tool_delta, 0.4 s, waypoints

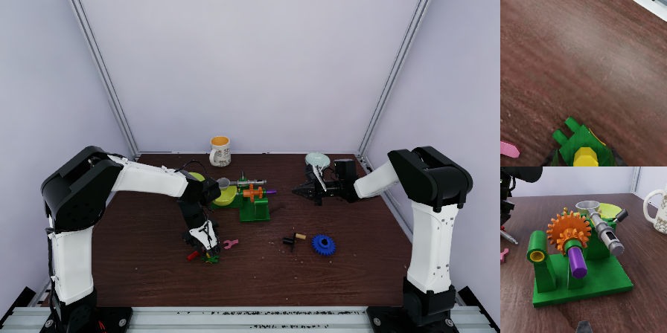R 166 568 556, -97 21 12, 12 1 99, 0. L -123 632 353, 30 87 -40, -81 1 -59, 35. Camera 665, 0 63 77, 100 -1 0

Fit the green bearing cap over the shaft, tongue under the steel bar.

R500500500500501499500 L500501500500500500469
